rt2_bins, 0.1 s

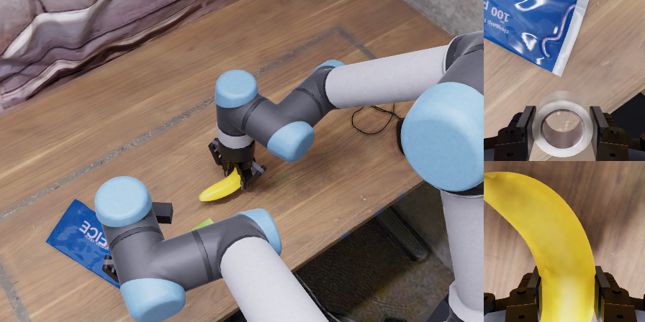R 519 -6 48, -1 0 -100, -96 -29 1, 31. L 380 288 143, 0 0 -100, -65 -76 0, 37. Camera -61 412 1136, 46 -34 -82, -60 -80 0

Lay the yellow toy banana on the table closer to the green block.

0 128 128 124 128 128 128 255 128 128 128 128 128 128 255
